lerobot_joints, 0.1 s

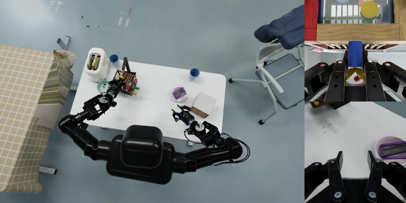R joints 56 -60 -14 107 70 14 4, 355 -179 146, 58 60 -55, 72 -70 0, 48. L joints -37 47 -35 -104 -84 14 -34, 492 225 213, 85 -20 -48, 22 97 -1, 23. Camera 10 -71 1444, 28 5 -96, 14 -99 -1
{"right_j1.pos": 55.5, "right_j2.pos": -60.4, "right_j3.pos": -13.5, "right_j4.pos": 106.9, "right_j5.pos": 69.9, "right_j6.pos": 13.6, "right_j7.pos": 3.9, "right_grip.pos": 54, "left_j1.pos": -37.2, "left_j2.pos": 46.8, "left_j3.pos": -35.0, "left_j4.pos": -104.0, "left_j5.pos": -83.8, "left_j6.pos": 13.8, "left_j7.pos": -33.6, "left_grip.pos": 26}

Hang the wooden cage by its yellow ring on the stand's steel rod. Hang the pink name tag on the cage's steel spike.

{"right_j1.pos": 55.5, "right_j2.pos": -60.4, "right_j3.pos": -13.5, "right_j4.pos": 106.9, "right_j5.pos": 69.9, "right_j6.pos": 13.6, "right_j7.pos": 3.9, "right_grip.pos": 55, "left_j1.pos": -38.1, "left_j2.pos": 46.2, "left_j3.pos": -35.0, "left_j4.pos": -102.5, "left_j5.pos": -83.8, "left_j6.pos": 14.3, "left_j7.pos": -32.9, "left_grip.pos": 11}
